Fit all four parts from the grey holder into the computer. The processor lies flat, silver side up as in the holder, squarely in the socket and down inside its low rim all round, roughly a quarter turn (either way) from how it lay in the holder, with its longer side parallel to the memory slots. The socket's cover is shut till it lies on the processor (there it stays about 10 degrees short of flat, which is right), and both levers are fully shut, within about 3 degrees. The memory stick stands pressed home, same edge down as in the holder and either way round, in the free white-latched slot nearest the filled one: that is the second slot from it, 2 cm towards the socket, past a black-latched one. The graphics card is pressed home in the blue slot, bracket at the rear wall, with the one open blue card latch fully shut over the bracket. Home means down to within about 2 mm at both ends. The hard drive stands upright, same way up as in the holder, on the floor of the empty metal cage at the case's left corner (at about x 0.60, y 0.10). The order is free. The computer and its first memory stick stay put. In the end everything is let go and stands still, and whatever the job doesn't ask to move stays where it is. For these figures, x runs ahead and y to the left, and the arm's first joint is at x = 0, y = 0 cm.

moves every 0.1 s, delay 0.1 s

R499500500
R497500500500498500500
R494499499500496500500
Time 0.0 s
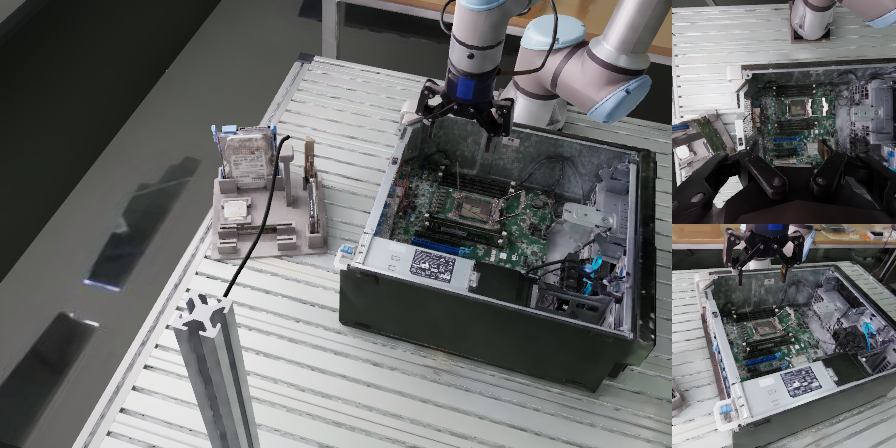C549 R554689458503600505594499465091

R489498499500493500500
R484497498499490500500
R479496498499488500500
R475496498499485500500
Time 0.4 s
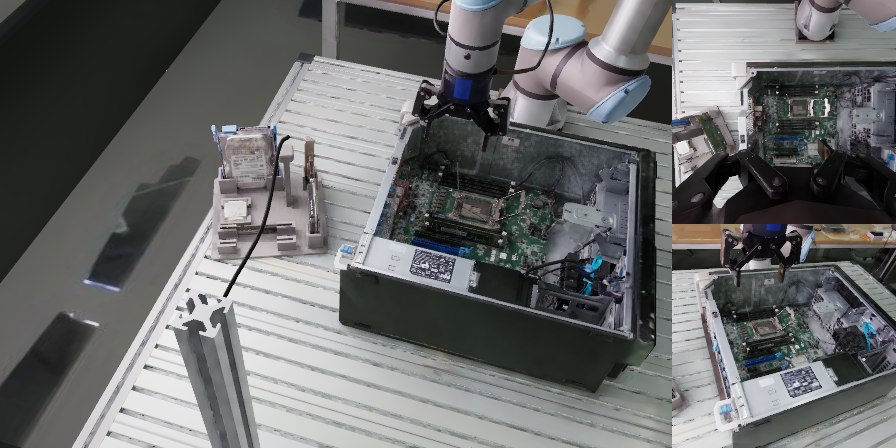C549 R552689458503600505595498470091

R470496498499482499500
R466496498499479499500
R462495499498477499500
R458495500498475499500
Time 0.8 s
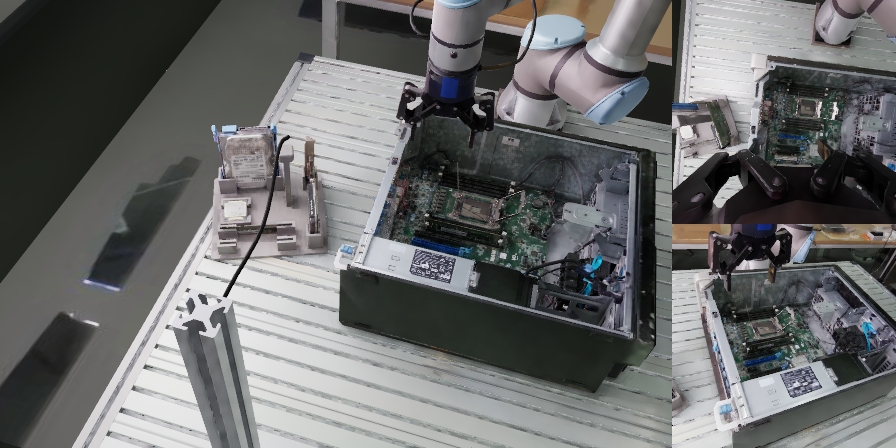C549 R545688457503600505599498484091

R455495501498473499500
R451496502498471500500
R448496503498469500500
R445496504498468500500
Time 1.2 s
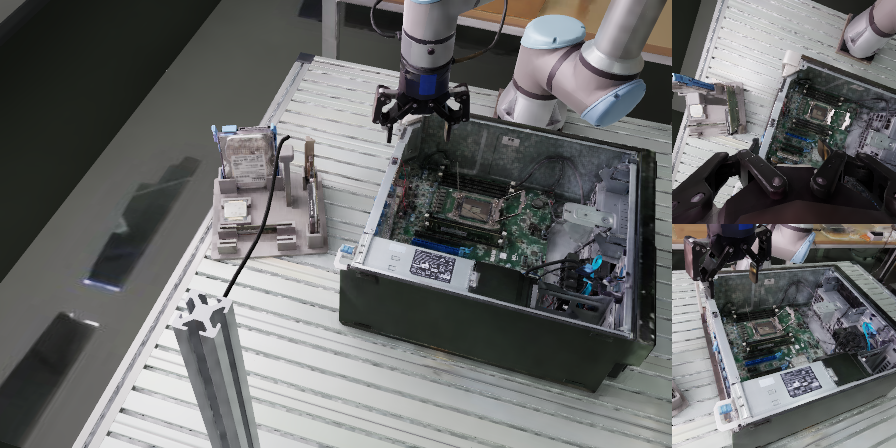C549 R535687457503600504600497506091

R443497506498467500500
R441497508498466500500
R440498510498465500500
R439499512498464500500
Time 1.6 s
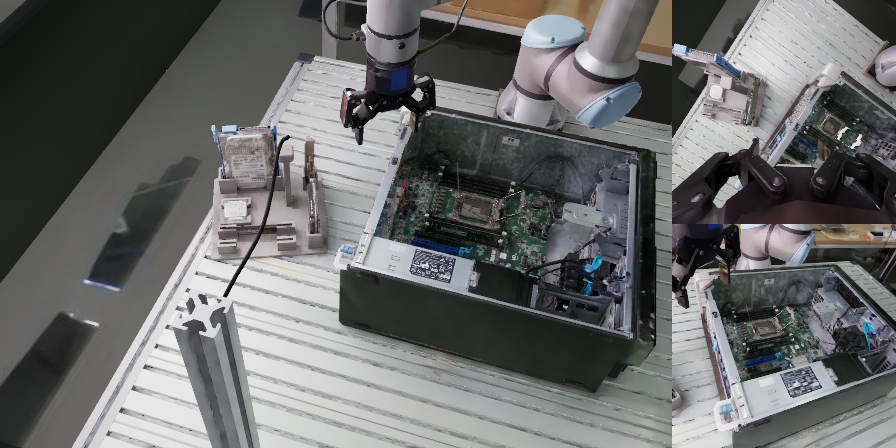C549 R522686459502600503595497532091

R438499514498463500500
R438500516498463500500
R437501518499463500500
R438502520499463500500
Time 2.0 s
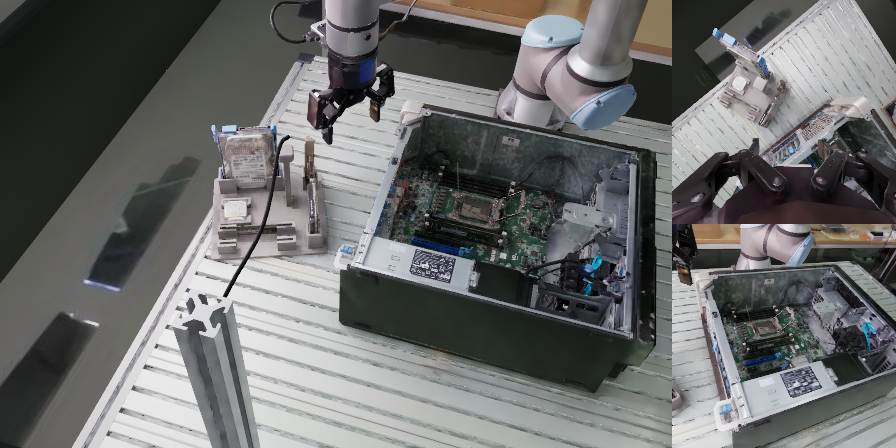C549 R507686462502600502580497559091

R439503522499464500500
R440503524499464500500
R441504526499465500500
R443504526499466501500
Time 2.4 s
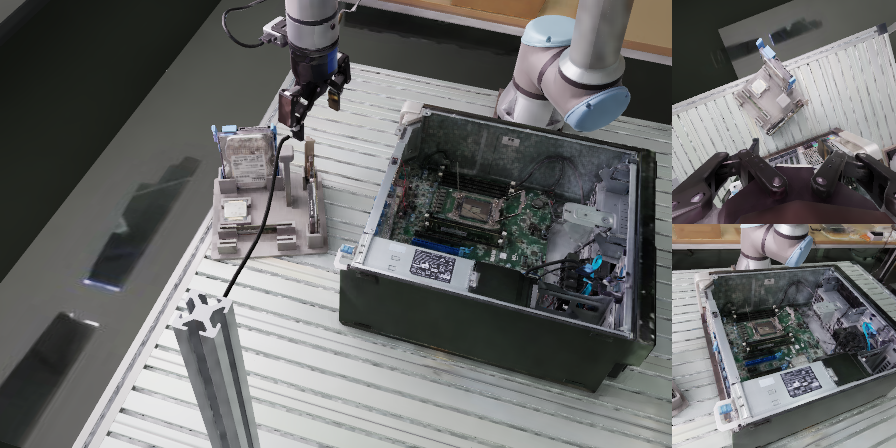C549 R493687467501600502559498581091

R445505527499467501500
R448505527499468501500
R450505527499470501500
R454506527499471500500
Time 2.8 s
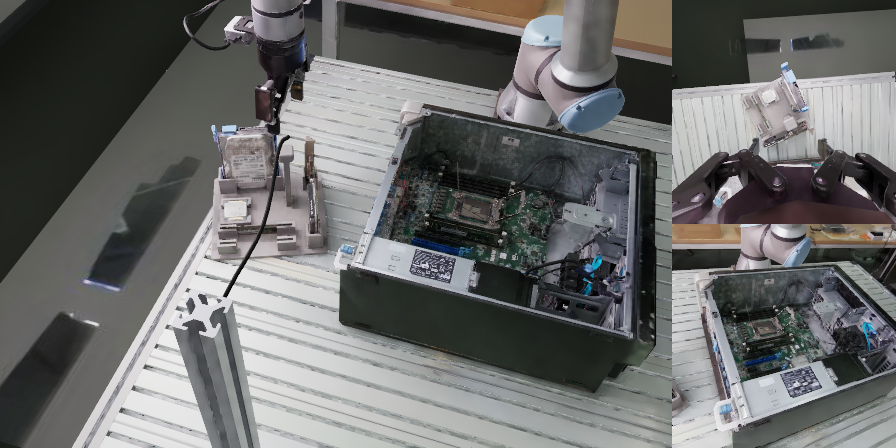C549 R480688473500600501534499594091

R457506526499473500500
R461506525499475500500
R465505524499478500500
R469505522500480500500
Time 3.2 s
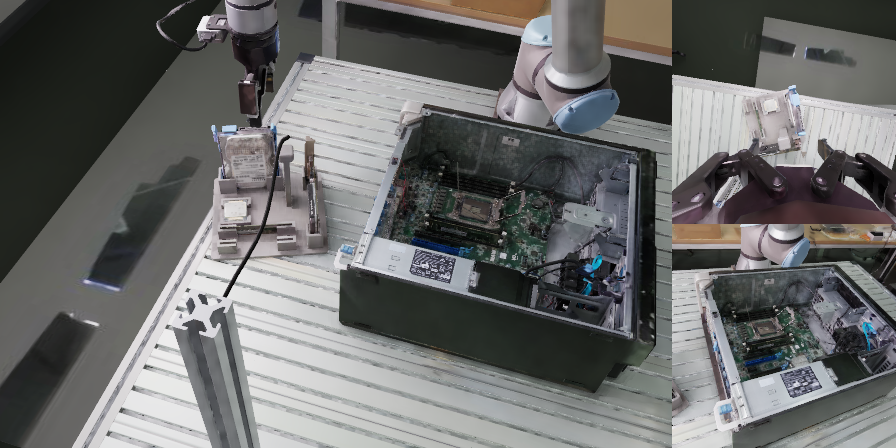C549 R469689480500600501512499599091

R473504519500483501500
R478504516500486501500
R482503513500489501500
R487502510500492500500
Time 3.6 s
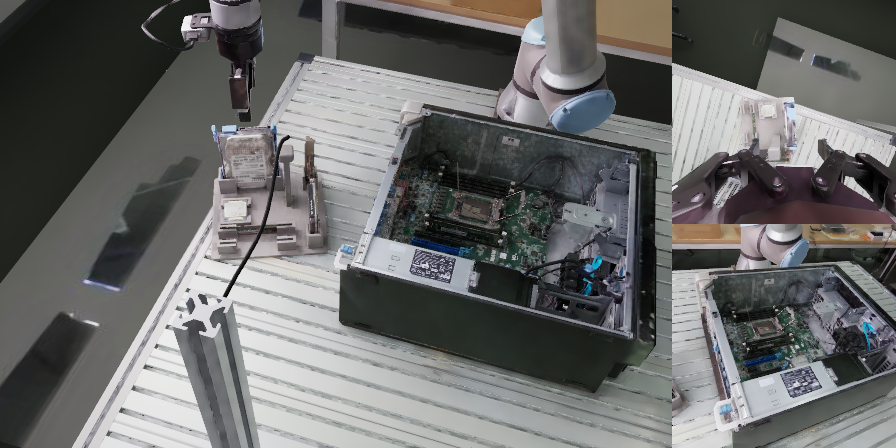C549 R463691484500600500497500600091

R491501507500495500500
R494500504500497500500
R497500502
R498500501
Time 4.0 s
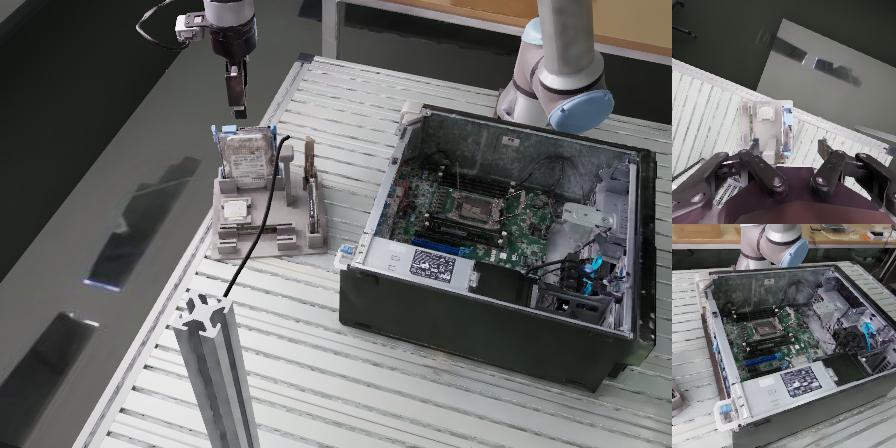C549 R460691486500600500492500600091

hold
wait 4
R499513500
R498543499
R499571499
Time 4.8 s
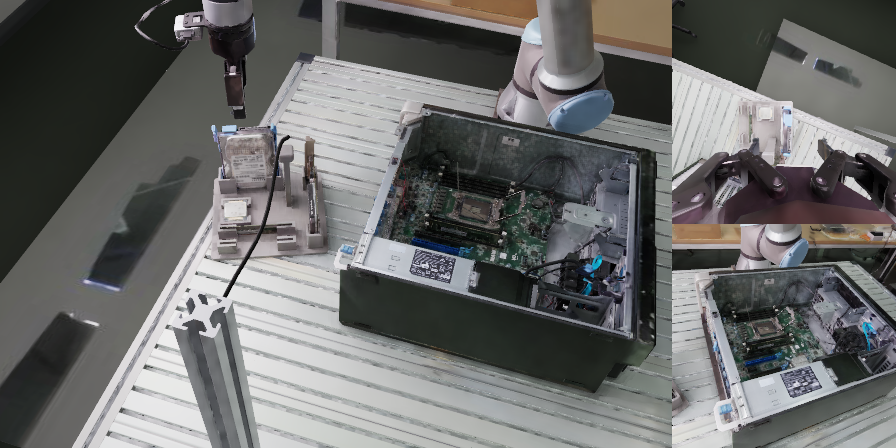C549 R460692486500600500491500600091

R501579500
R502564500
R503543500
R503524499
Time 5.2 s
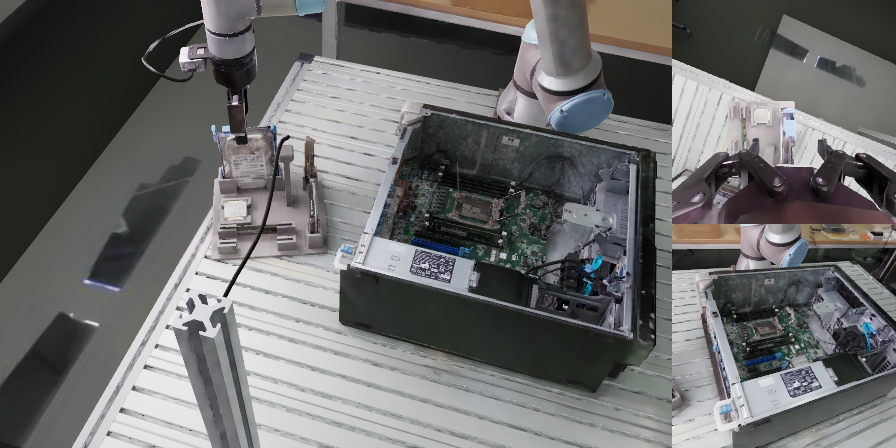C549 R459708486500600500491500600091

R502512499
R501505499
hold
R500497500
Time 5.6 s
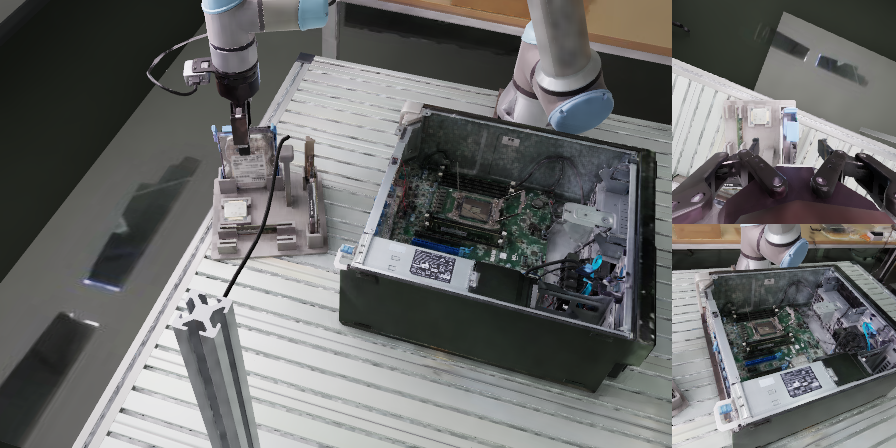C549 R460713486500600500491500600091

R500496500
R500496500
R500496500
R499496500
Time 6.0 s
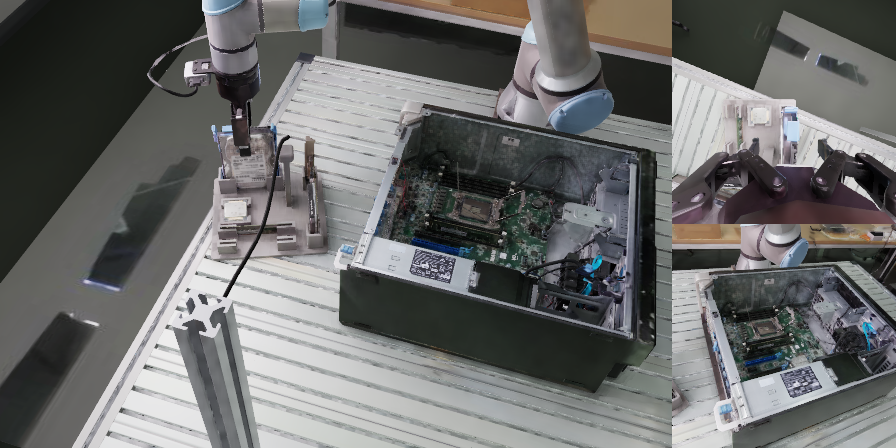C549 R460713486500600500491500600091

R499496500
R499498500
hold
hold
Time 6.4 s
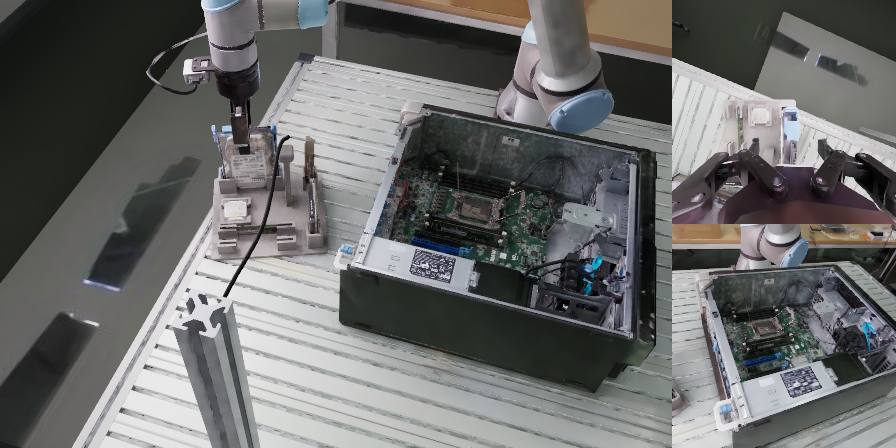C549 R460712486500600500491500600091

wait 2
R500500500
hold
R500500500500500500460
R500500500500500500460
R500500500500500500460
